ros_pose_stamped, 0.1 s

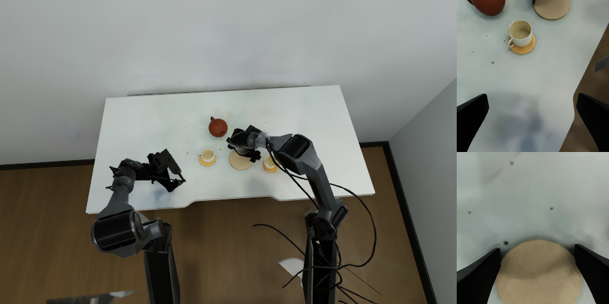R 348 -58 13, 22 -17 -96, -62 -78 0, 89. L 223 235 136, 31 -49 -82, -86 -52 -2, 100. Camera -186 48 1072, 45 -3 -89, -7 -100 -1
right_pose: {position: {x: 0.3477, y: -0.0578, z: 0.0132}, orientation: {x: 0.934, y: -0.327, z: 0.133, w: 0.045}}
right_gripper: {position: 0.0886}
left_pose: {position: {x: 0.2232, y: 0.2346, z: 0.1363}, orientation: {x: 0.829, y: -0.471, z: 0.267, w: 0.141}}
left_gripper: {position: 0.0998}

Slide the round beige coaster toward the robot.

right_pose: {position: {x: 0.3274, y: -0.0478, z: 0.0055}, orientation: {x: 0.937, y: -0.325, z: 0.124, w: 0.038}}
right_gripper: {position: 0.0878}
left_pose: {position: {x: 0.2231, y: 0.2347, z: 0.1363}, orientation: {x: 0.829, y: -0.471, z: 0.268, w: 0.141}}
